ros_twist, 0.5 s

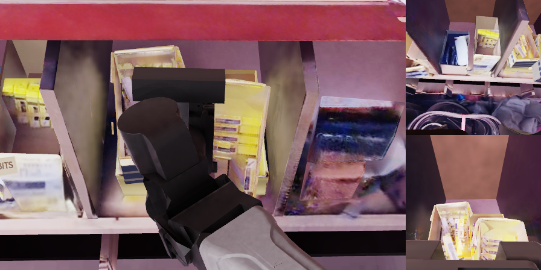R 557 -6 202, 92 -7 -39, -8 -100 -1, 19. L 333 247 313, 73 0 -69, 0 -100 0, 73. Camera 153 0 829, 53 -4 -84, -7 -100 1

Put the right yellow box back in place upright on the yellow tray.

right_twist: {linear: {x: 0.007, y: -0.002, z: -0.002}, angular: {x: -0.01, y: 0.02, z: -0.07}}
right_gripper: {position: 0.021}
left_twist: {linear: {x: 0.000, y: 0.000, z: 0.000}, angular: {x: 0.00, y: 0.00, z: 0.00}}
left_gripper: {position: 0.074}
